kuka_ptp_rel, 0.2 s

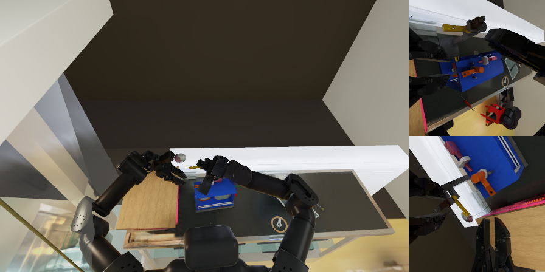R joints -92 -38 79 -113 27 10 73, 542 -3 275, 59 26 -76, 25 84 48, 30. L joints -72 50 -59 -95 31 31 -75, 491 100 218, -8 -70 -71, -99 13 -2, 27. Camera -85 24 1179, 68 -4 -73, -3 -100 2

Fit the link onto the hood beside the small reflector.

R: PTP_REL {A1 4.12, A2 -3.38, A3 -3.45, A4 -4.06, A5 -3.90, A6 6.67, A7 -2.40}
R: GRIP(31.2)
L: PTP_REL {A1 -0.87, A2 2.30, A3 -1.67, A4 -9.57, A5 -4.77, A6 2.13, A7 -4.55}
L: GRIP(35.7)
